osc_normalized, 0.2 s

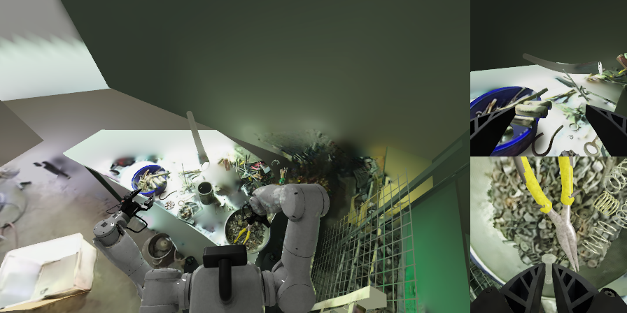R 336 -164 85, 1 0 -100, 81 59 1, 7. L 463 426 212, 90 -33 -27, -34 -94 1, 90. Camera -84 -28 1147, 64 -2 -77, -4 -100 -1

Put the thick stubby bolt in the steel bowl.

[-0.023, -0.011, -0.001, 0.000, 0.000, 0.000, 1.00, 0.000, 0.000, 0.000, 0.000, 0.000, 0.000, -1.00]
